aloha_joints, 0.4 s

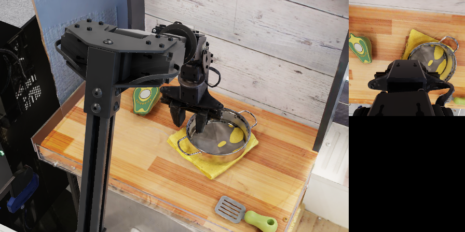R joints 9 26 13 0 48 4, 344 55 36, 2 0 -100, 10 -100 0, 26. Camera -162 -193 684, 58 32 -75, 48 -88 0
[0.162, 0.446, 0.233, -0.004, 0.843, 0.069, 0.51]

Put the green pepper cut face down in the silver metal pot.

[0.178, 0.381, 0.234, 0.008, 0.882, 0.064, 0.52]
